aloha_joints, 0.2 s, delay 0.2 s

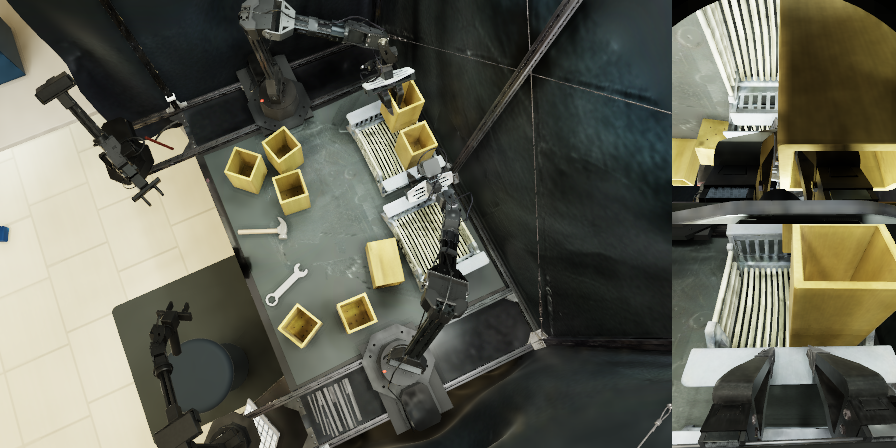R joints -42 27 7 79 35 -105, 289 38 100, -1 84 -54, 100 3 2, 30. L joints 62 -8 20 -33 65 -105, 283 202 212, 0 -57 -82, 100 2 -1, 7. Camera -143 -323 1426, 10 22 -97, 91 -41 0
[1.079, -0.143, 0.341, -0.569, 1.140, -1.837, 0.14, -0.728, 0.468, 0.128, 1.382, 0.606, -1.834, 0.56]

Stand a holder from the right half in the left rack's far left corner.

[1.055, -0.082, 0.424, -0.614, 1.007, -1.760, 0.00, -0.718, 0.480, 0.135, 1.369, 0.607, -1.819, 0.56]
